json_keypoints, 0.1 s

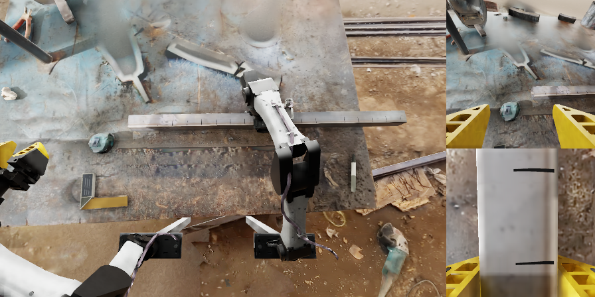R 443 -181 23, 1 -40 -92, -100 -3 0, 47. L 265 426 326, 88 -11 -46, -6 -99 13, 64. Camera 158 1 804, 22 -2 -98, 1 -100 2
{"right": {"points": [441.6, -132.3, 132.4, 476.8, -179.5, 22.5, 409.5, -181.7, 22.5]}, "left": {"points": [158.9, 440.0, 381.1, 262.4, 384.7, 331.9, 267.2, 468.1, 320.6]}}

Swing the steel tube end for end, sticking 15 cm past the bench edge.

{"right": {"points": [443.6, -136.5, 124.8, 457.2, -194.3, 19.9, 434.4, -195.4, 20.1]}, "left": {"points": [158.9, 439.9, 381.1, 262.4, 384.0, 332.2, 267.4, 468.5, 320.8]}}
